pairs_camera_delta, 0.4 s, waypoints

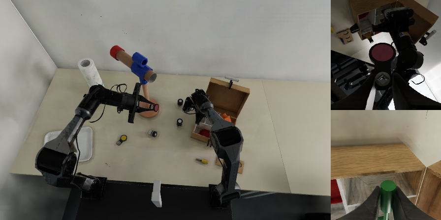R 211 22 1053, 29 36 89, 36 -90 25, 15. L -65 -15 803, 86 18 48, 21 -98 0, 19. Camera 1021, 1 -48 -88

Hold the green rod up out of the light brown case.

R: position x=-9 y=-9 z=-21 rotation rx=+2.9 ry=+1.1 rz=+10.0 grip=-15 | L: position x=+0 y=+0 z=+0 grip=-19
